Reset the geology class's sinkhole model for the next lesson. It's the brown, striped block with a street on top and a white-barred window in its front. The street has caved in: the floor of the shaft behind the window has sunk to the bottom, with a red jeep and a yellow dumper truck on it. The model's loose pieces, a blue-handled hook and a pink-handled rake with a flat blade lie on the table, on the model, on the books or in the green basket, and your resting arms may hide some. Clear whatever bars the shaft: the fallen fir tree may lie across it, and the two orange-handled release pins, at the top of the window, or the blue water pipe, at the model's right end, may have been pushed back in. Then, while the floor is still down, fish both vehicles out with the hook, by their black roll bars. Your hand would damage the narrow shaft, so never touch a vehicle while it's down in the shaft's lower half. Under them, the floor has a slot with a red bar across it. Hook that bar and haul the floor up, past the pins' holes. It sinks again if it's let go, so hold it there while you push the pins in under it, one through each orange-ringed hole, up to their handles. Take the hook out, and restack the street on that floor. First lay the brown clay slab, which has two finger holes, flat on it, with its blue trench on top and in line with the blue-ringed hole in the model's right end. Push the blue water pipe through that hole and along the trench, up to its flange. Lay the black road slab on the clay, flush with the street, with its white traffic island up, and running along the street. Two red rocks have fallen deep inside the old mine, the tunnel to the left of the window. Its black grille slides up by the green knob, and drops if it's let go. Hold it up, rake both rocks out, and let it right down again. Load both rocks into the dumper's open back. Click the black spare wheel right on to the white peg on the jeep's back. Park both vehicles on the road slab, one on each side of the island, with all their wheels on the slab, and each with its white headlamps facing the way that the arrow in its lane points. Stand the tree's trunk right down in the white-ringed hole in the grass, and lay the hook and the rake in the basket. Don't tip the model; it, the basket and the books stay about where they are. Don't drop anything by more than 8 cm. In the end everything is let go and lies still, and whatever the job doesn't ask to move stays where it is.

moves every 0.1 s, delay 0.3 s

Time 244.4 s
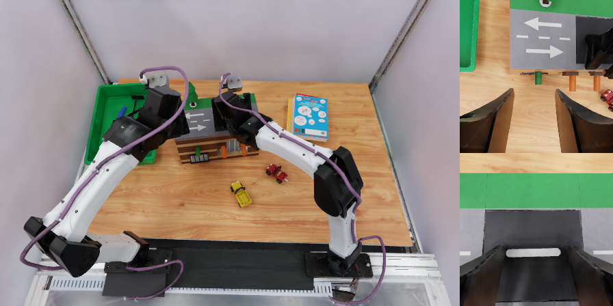C560 R499692404487553584599499516070 L456668378500563578597483514041

R493451494507500506500 L464556523485515503500
R493460500507500507500 L464553524486515502500
R492466503507500507500 L463553523486515502500
R491469504507499507500 L462552523486515502500
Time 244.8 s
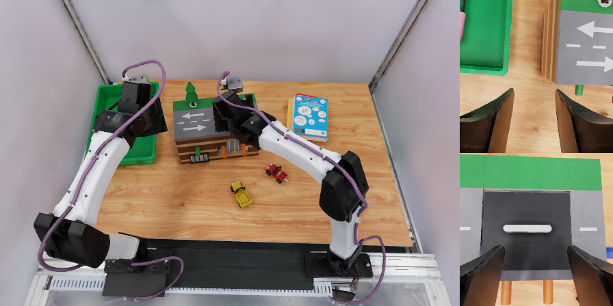C560 R500687398489556582599496517070 L438682385497575567598490516041

R490468504508499507500 L461549524487515502500
R490468505508499507500 L460543527489514502500
R490469504508499507500 L459537528491513502500
R491472504507499507500 L458537527490513502500
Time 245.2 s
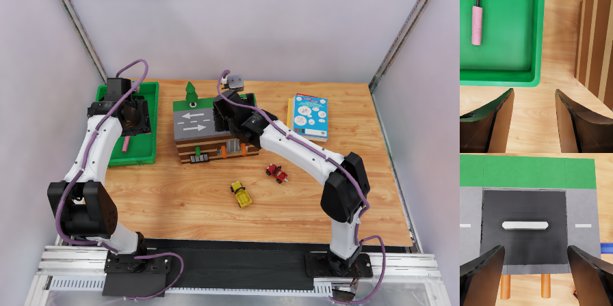C560 R501686397489556582599495516070 L422700391499586551599495511041

R494481503505500505500 L460537523490512501500
R497492503502500502500 L463537519489511501500
R498502502 L472530512490510500500
R499507501 L480523508491509499500
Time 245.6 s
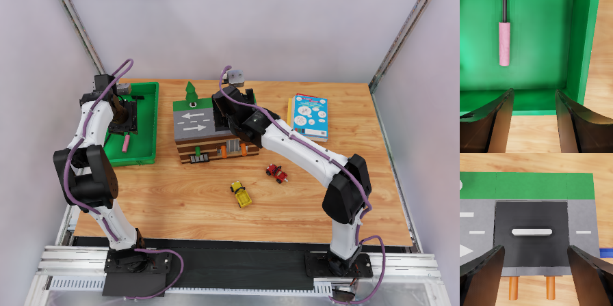C560 R499678398485550585599501517070 L406713401499591541600499505041

R499508500 L492512502494507498500
R499508500 L500505498497506498500
R499508500 L505501494498505497500
R500508500 L506500495499504497500
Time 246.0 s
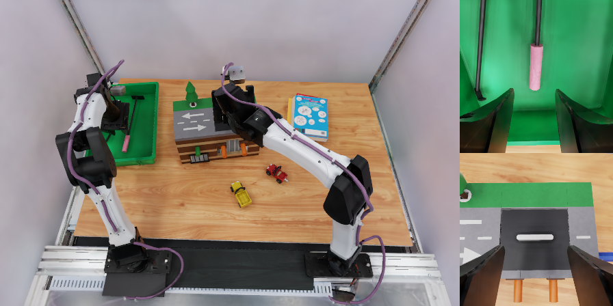C560 R498676398485549586599502516070 L397722406498595532600502500041

R500508500 L506500495499503497500
R500508500 L506500496499502497500
R499508500 L506500496499502497500
R500507500 L505500497
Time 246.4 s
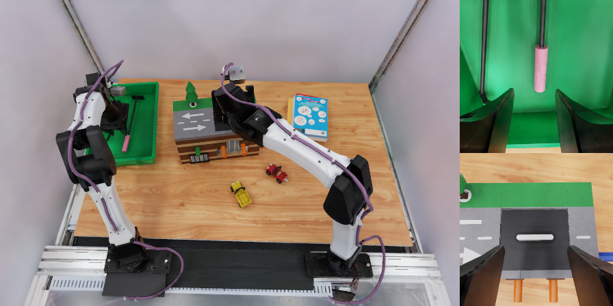C560 R498676398485549586599502516070 L396722405499595531600502497041

R500505500 L503500498
L502500499
hold
hold
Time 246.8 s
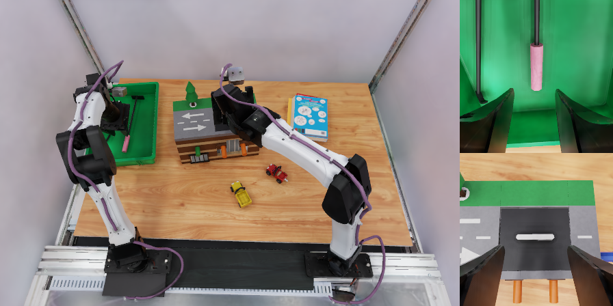C560 R498678399486550586599501516070 L398722404502595531600500496041

hold
L500508501
L500516504
L499527507
L499537510
L500541510
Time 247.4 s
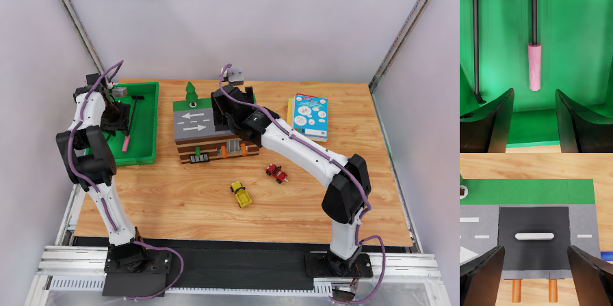C560 R498679399486550585599500516070 L398722404502595531600499496041

L500541508
L500534505
L499526505
L500520505
